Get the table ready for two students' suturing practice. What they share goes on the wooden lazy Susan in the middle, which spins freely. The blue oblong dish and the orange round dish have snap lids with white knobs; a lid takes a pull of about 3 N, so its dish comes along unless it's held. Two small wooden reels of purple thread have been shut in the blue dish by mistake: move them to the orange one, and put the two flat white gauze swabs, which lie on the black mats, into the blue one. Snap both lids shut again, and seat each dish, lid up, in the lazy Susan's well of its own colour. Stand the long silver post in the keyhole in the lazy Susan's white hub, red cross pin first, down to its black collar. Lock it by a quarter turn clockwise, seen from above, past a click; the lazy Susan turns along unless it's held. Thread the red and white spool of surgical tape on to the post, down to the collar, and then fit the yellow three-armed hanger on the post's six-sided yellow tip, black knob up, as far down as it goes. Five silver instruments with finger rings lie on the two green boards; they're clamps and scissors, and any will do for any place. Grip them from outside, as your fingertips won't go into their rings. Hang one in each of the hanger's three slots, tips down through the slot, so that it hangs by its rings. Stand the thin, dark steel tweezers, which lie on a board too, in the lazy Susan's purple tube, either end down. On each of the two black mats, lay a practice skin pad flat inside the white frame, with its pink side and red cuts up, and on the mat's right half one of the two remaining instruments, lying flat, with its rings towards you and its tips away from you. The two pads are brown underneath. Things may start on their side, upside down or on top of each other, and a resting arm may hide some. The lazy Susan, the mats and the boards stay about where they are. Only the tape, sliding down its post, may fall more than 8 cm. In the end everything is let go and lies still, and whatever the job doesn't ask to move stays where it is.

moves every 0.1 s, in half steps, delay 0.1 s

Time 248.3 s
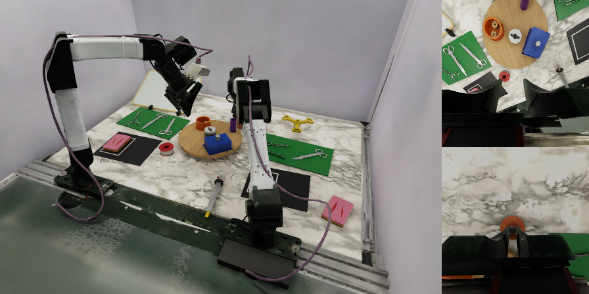C535 R528658519524579557592501461017 L471618472536587533564502424055

R500498504
R500498504
R500498504
R500498504
R500498504
R500498504
R500498504
R500498504 L497502493504510505500
R500498504 L496504484508522510500
R500498504 L494508470511534515511
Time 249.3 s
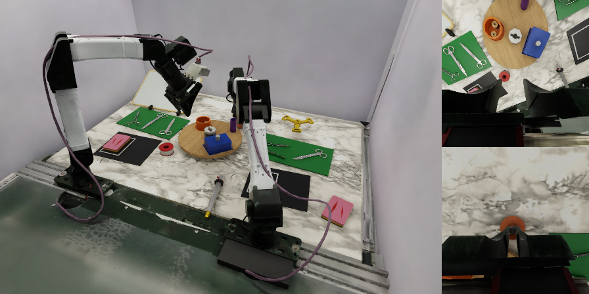C535 R528658519524579557592501461017 L471618472536587533564503423055

R502498504 L493508462512544519511
R502498504 L498506449515552520508
R500498504 L499504446517556519500
L499502446517556519500
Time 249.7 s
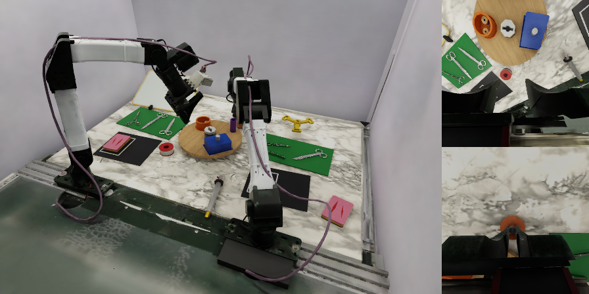C535 R528658519524579557592501461017 L471622467533590529548510413066

L497498447518556518500
L498496449518556518500
L496496450518558518500
L496500450518558518500
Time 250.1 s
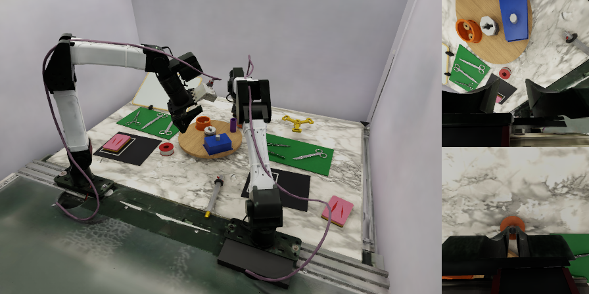C535 R528658519523578558592501461017 L472625458531592524521518404066

L497504451518558518500
L497506451517558519500
L497506451517558519500
L499506451517556521500
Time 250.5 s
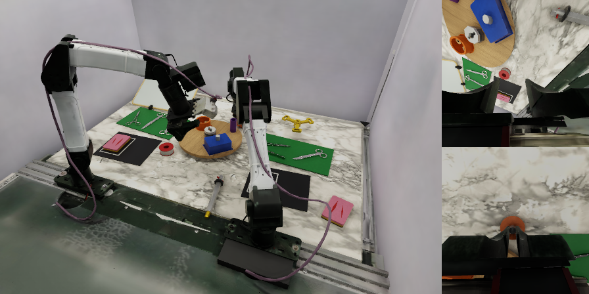C535 R528658519523578558592501461017 L472628449529593521493524403066

L496508450517556521500
R503492497 L496512450518558523500
R503480492497500499490 L497516451516558524500
R495458493501500497490 L495518452517558525500
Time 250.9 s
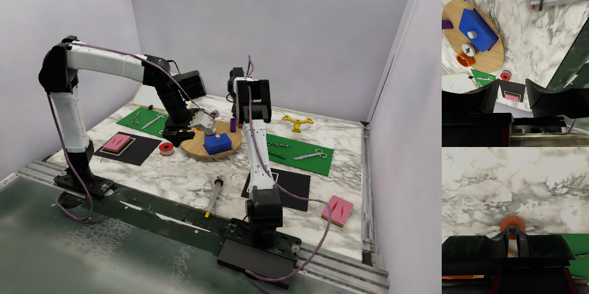C535 R528658519523578558592501461017 L472629440527594519465528410066

R489436494503500497490 L497518451517556525500
R482412494507502497490 L497514456516554524500
R479388496512504497490 L498512460515550520500
R474382494514504498490 L500506468513542516500
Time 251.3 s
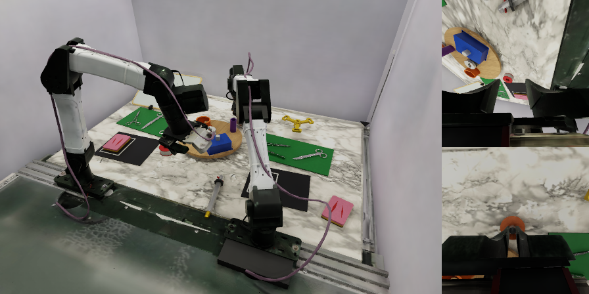C535 R527655520524578558592501460017 L472632432522596517440527425066

R460372488517504499490 L502502469512540514500
R454374482517506499490 L503502466514540514500
R450380478515506500490 L505500465512540514500
R436400470512504502490 L507500465512542514500
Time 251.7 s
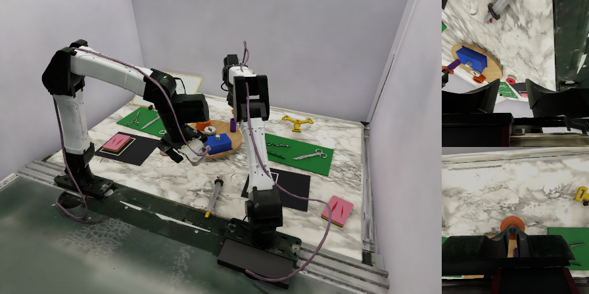C535 R521642520524573563591505460017 L472634427519597517426525438066

R428420463505502502490 L507498465512542514500
R428436456 L510496466514540512500
R425462455496498500490 L511492465513540510500
R424480454493496499490 L511490465512538508500
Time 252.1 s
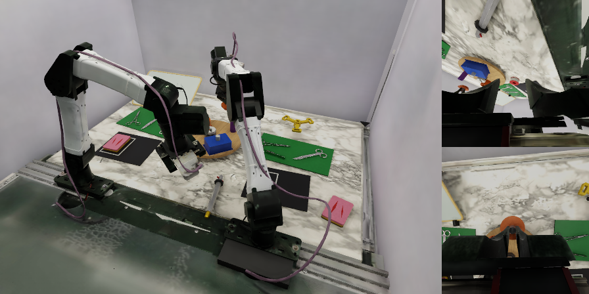C535 R510634517522572566592507461017 L471637421514597518414521454066

R424492454490492498490 L512490467510538509500
R445492462492494497490 L513488473509530507500
R442498466491490495490 L514490470510534509500
R439504467491484495490 L511490465511538511500
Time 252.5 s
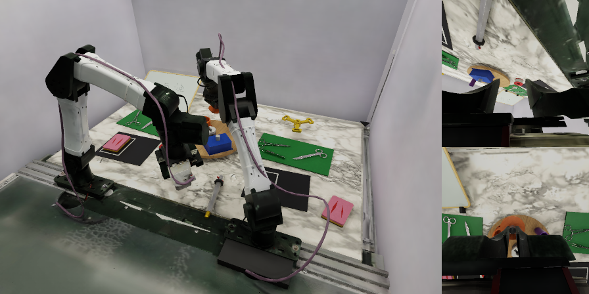C535 R497635513519574564594506466017 L472638417512597519407518468066

R438508472491482493490 L511490463511538511500
R438528470488480492490 L509494455512544512500
R443542472488480492490 L509494455512548514500
R464548476488484492490 L509492464511540511500
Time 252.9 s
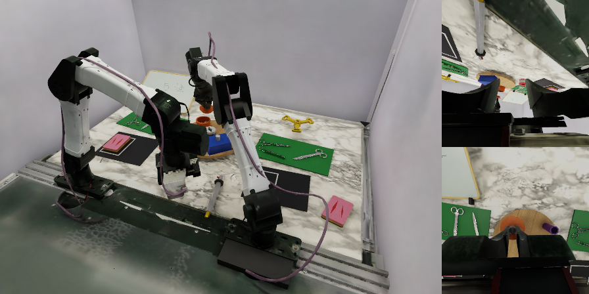C535 R487634510514574565596506472017 L472640411510597520402513485066

R481552480488488492490 L508492462512542512500
R491552484488492492490 L509492464512540512500
R495546487489492494490 L510492466511538511500
R494542490491492493490 L508494466510534509500
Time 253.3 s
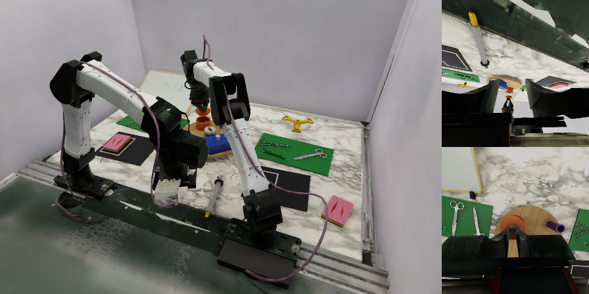C535 R484636509513575565597505475017 L472641406508597522400507503066

R495542487491492493490 L506490472509528507500
R495542487489494494490 L506488474509524505500
R496544484489494494490 L507488475509522505500
R496540484489494494490 L506488478507520506500
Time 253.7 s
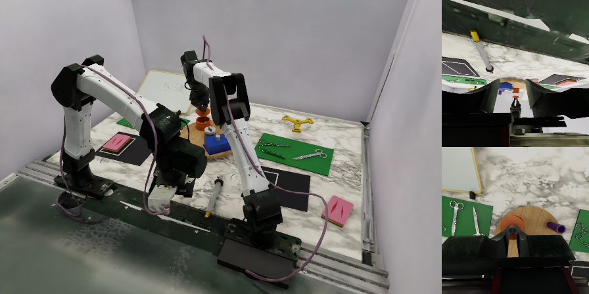C535 R484637509513575565597505475017 L472643402507597524401503515066

R498534486489494494490 L504488479507518506500
R503530486491496493490 L506488478506518504500
R503530486491496493490 L503488481505514502500
R503530486491496493490 L503488486504510500500
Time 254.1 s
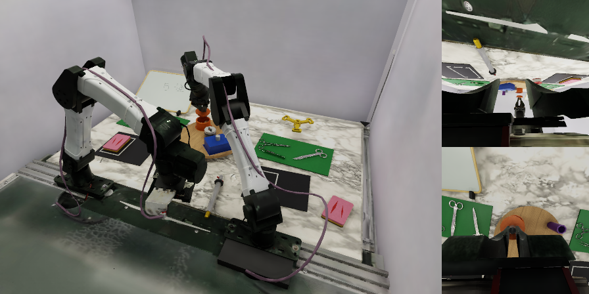C535 R484637509513575565597505475017 L473643400506597524402501521066

R503530486491496493490 L503486492502506499500
R503530486491496493490 L503486492502506499500
R501528487491496495490 L503486492502506499500
R500524489491496495490 L503486492502506499500
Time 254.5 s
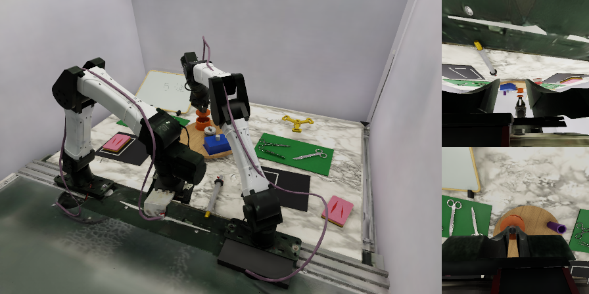C535 R485638508513576564597503476017 L472644399506597524403500522066

R499516492495498498490 L504486494
R498510494 L504488494
R498504494 L502492499
hold
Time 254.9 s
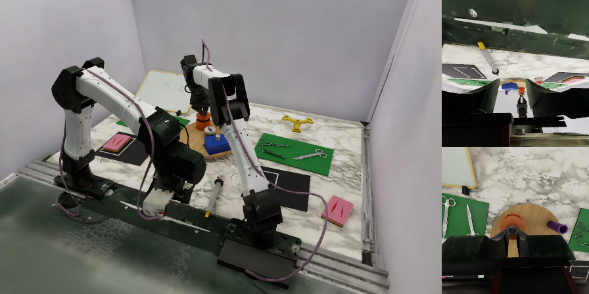C535 R485641507514577562597501477017 L473642398507597524403501524066

hold
hold
hold
hold
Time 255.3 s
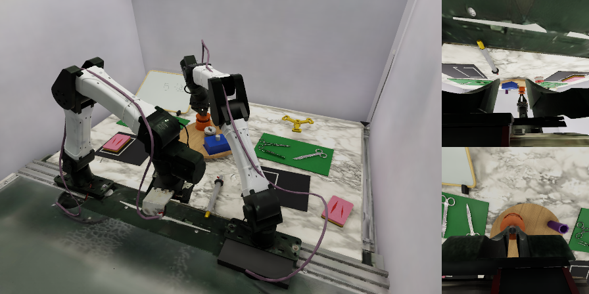C535 R485641507514577562597501477017 L473642398507597525403500525066

R500496500
R500496500
R500494500
R500494500
R501494502
R497510503
R496526506
R496536502497500499490
R497540497496498500490
R498548490491498499490
R501558482486498497490
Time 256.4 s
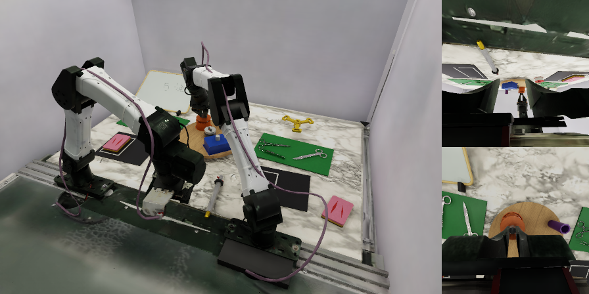C535 R485643506514578561597500477017 L473642398507597525403500525066

R501548487488500498490
R501540491491500499490
R501540491491500499490
R499540492491500499490
R501540491491500499490
R501540491491500499490
R498528501497500499490
R499516509504502500490
R497518508503500501490
R496522506
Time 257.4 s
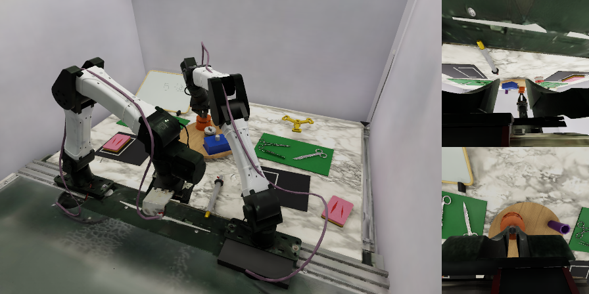C535 R485643506515577562597500477017 L473642398507597525403500525066

R496522506
R495522504
R498520501
R498512501
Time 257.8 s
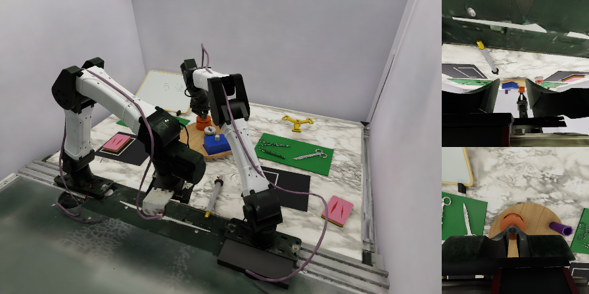C535 R485644507514577562597501477017 L473642398507597525403500525066

R498508501
R498508501
R499508503
R499508503
R498508501
hold
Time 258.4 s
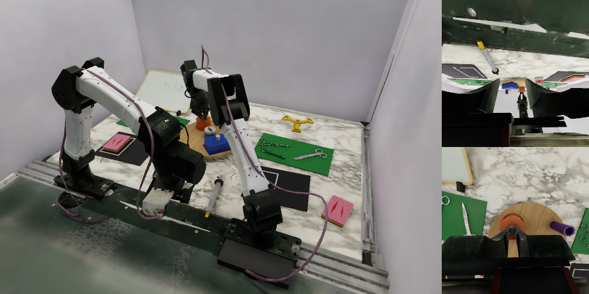C535 R484645507514577562597501477017 L473642398507597525403501525066

hold
hold
hold
R498500501
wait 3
R499500503498502501540
R498500501498502501540
R498500501498502501536
R506500493
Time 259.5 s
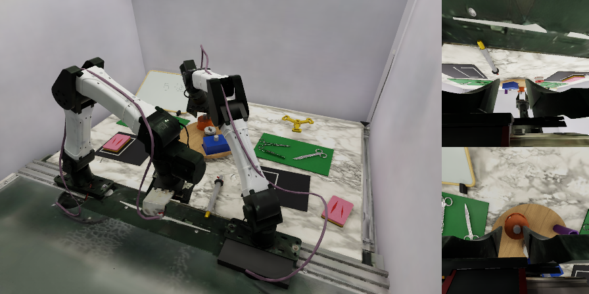C535 R483645508513577563597502477054 L473642398507597525403501525066

R506500493
R506500493
R506500493
R505500496
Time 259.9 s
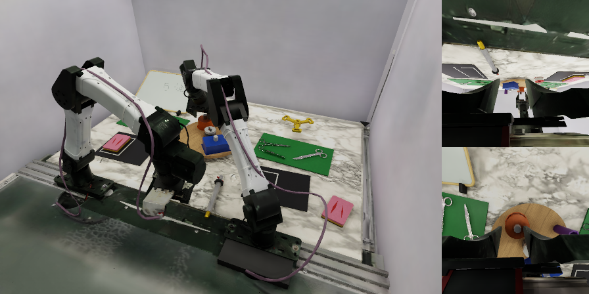C535 R484645508514577562597501477056 L473642398507597525403501525066

R505500496
R506496493497500499500
R506494489495500498500
R505478485
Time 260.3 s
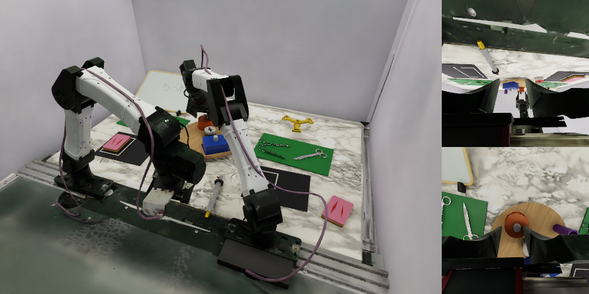C535 R484645507514578562597501477056 L473642398507597525403501525066

R504462483
R496440491504498500500
R489416500512496504500
R494400496516490506500
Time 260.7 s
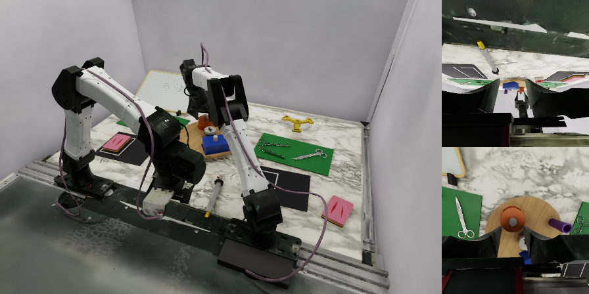C535 R485645503516581556597497476056 L473642398507597525403501525066

R499380487519484509500
R514362481526476511460 L526506494494504492500
R531346481533472512460 L553512487486508482500
R525352498538474512460 L558514484485508480500
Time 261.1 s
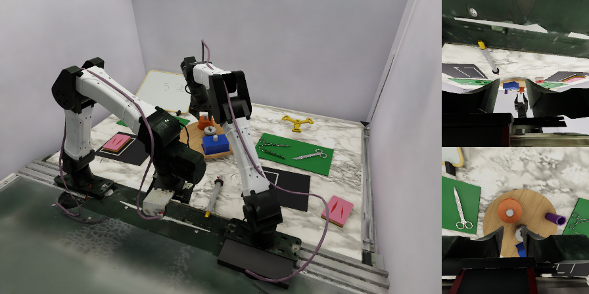C535 R486640497512583554598497482032 L474642398509597524403502525066

R545370509541474511482 L568520491483508479500
R558400510540474507488 L571528503483508479500
R566426496535472505500 L572532507483506479500
R569440499536472504500 L560542514487506484500
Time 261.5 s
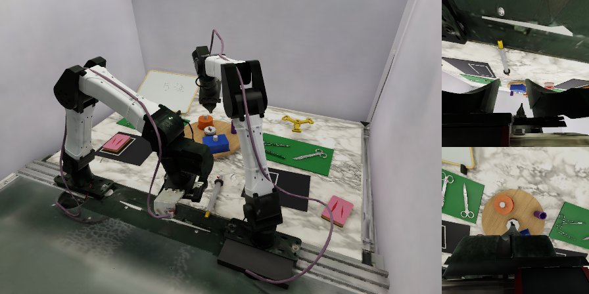C535 R494631491504580559600502491000 L484642397520597516405516527066

R567444509543472504500 L548548517490504487500
R567452509544472501500 L538554519492504490500
R558468515541476500500 L526552515494502496500
R550482520539478499500 L515546511
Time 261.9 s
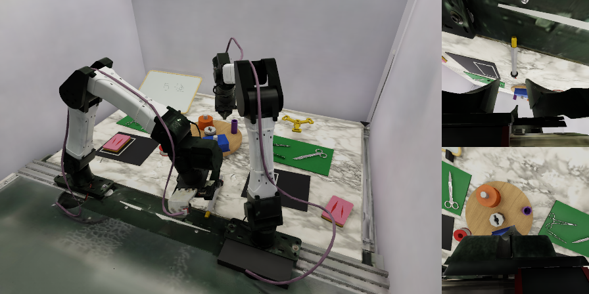C535 R507634485498579562600503499000 L492647401528595512406524525066

R544492523536480498500 L505544507
R532484526534482499500 L498538505
R527484528532486498500 L493534505
R520478533532488498500 L492530506
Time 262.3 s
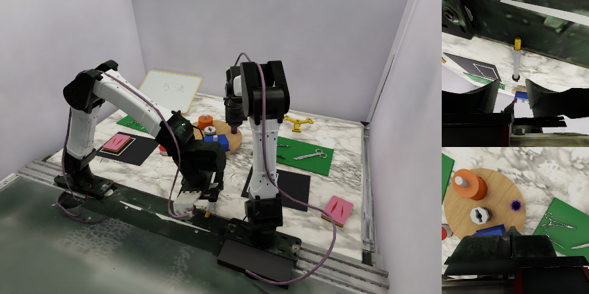C535 R515644482495579562600503504000 L495650402529595511407526525066

R517482530529490497500 L489530505
R517488525525492498500 L488530503499502507500
R517488525523492497500 L488528503499502507500
R512480530523492497500 L488524503500502504500
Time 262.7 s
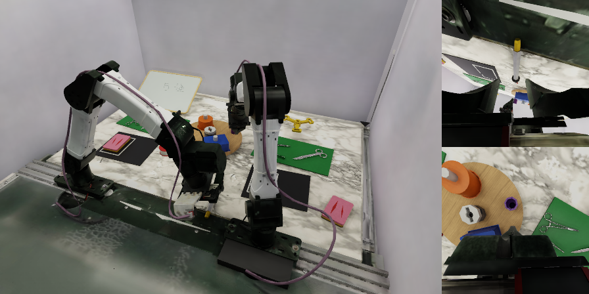C535 R517648482494578563600503506000 L495652402529595511407526525066

R510480530521494498500 L490516502
R507486527521494498500 L490510502
R508492525516494498500 L490508502
R511498521516494498500 L490506502
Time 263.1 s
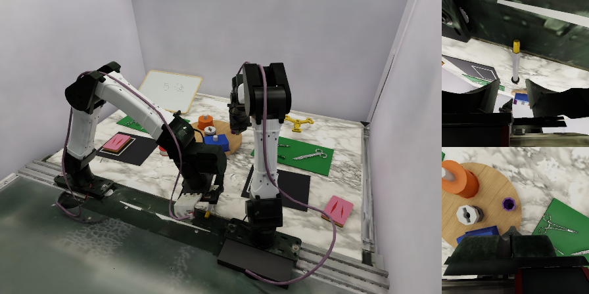C535 R518649482493577564600503507000 L495653402529595511407525525066

R509492522516496498500 L490506502
R508480525518496497500 L490506502
R505468528521496498500 L490506502
R503466529521496498500 L490506502
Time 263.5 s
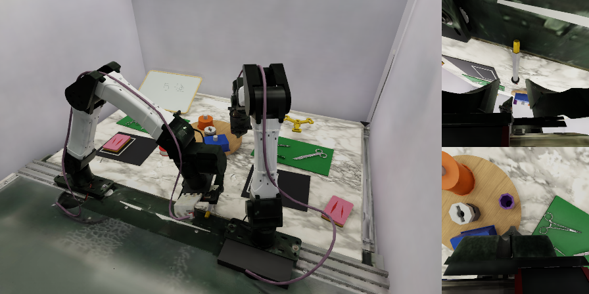C535 R519652481493578563600503507000 L495653402529595511407525525066

R503466529521496498500 L490506502
R503466529521496498500 L490506502
R503466529521496498500 L494502502
R503466529521496498500
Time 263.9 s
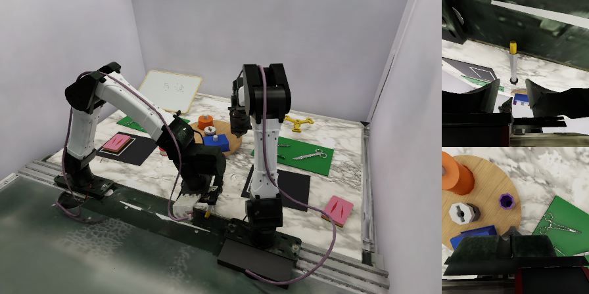C535 R519651481493578563600502507000 L493654402527596511406523526066

R503468527519496499500 L502494499
R503470523516498498500 L503494501
R502474516513498499500 L503494501
R502478510509500501500 L503494501
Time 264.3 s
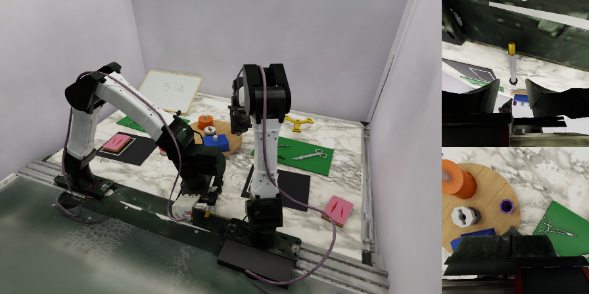C535 R519650484493574566600501509000 L493654402527596511406523526066

R500482506507500501500 L502494499
R502486504 L502494499
R498492501 L502494499
L502494499
